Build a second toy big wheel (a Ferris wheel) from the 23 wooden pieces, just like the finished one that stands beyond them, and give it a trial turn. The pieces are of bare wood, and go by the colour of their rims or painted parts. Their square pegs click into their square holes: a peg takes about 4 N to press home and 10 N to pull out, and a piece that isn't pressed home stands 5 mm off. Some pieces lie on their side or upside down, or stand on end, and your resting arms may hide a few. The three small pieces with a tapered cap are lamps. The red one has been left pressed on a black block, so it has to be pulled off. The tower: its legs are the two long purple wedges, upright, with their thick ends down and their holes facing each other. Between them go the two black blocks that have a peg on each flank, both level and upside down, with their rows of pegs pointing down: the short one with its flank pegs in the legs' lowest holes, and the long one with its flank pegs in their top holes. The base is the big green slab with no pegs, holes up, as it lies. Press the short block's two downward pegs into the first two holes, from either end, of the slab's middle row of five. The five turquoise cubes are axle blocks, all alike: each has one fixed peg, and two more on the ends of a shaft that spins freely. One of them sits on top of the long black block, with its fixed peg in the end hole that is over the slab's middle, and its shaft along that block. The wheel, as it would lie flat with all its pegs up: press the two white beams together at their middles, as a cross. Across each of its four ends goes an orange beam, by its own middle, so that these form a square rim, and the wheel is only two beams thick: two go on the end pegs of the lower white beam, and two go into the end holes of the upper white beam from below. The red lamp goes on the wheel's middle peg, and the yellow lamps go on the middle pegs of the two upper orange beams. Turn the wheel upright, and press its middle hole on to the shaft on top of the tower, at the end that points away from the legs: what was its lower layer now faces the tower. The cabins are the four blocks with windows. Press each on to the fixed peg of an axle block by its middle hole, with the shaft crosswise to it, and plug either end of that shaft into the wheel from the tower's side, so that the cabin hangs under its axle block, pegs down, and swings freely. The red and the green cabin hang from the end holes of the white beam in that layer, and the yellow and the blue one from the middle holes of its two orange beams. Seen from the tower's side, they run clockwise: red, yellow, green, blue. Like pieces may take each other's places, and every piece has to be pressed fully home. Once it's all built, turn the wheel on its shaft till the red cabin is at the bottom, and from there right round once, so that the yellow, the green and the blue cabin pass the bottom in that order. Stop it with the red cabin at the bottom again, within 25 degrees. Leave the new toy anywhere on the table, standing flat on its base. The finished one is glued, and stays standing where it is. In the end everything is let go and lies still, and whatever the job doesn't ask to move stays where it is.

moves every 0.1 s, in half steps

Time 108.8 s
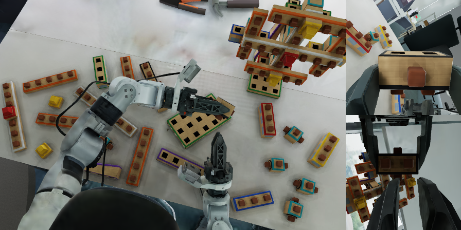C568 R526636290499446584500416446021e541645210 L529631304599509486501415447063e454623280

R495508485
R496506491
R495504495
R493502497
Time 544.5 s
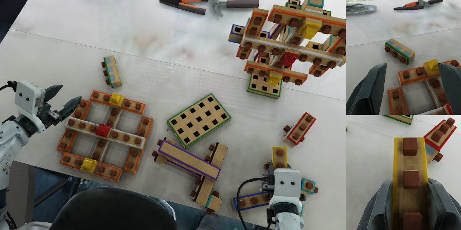C568 R565660277520542589596475491031e553628192 L438636317550530581585498448056e412632235

R510502508
R508504507
R507506503
R504506501488500513490
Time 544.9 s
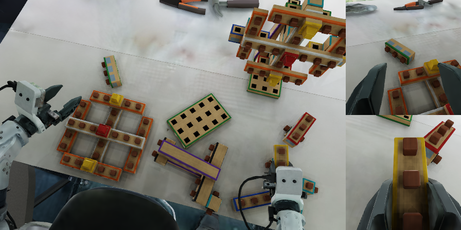C568 R566660279519542589596475491031e554628193 L438636317550530581585498448056e412632235

R504506501479500523490
R504508499472500531490
R503508497470500533490
R503510497469502536490
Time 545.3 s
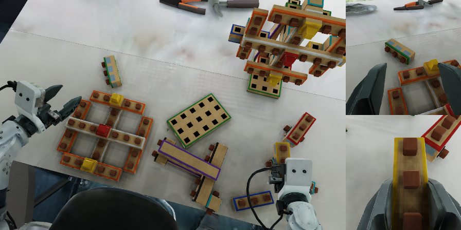C568 R566659280511556582599489494031e558625198 L438636317550530581585498448056e412632235

R503510495469502536490
R500510492477502526490
R497510488487502513490
R497510488493502506490
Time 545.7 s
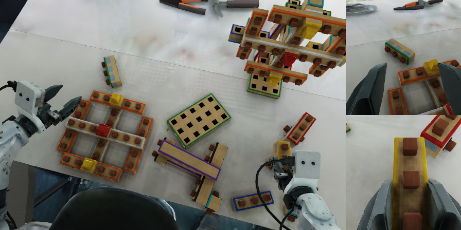C568 R567659280504564576600500494031e561622202 L438636317550530581585498448056e412632235

R498510490495502503490
R500508492495500503490
R500508492495500503490
R500510492495500503490
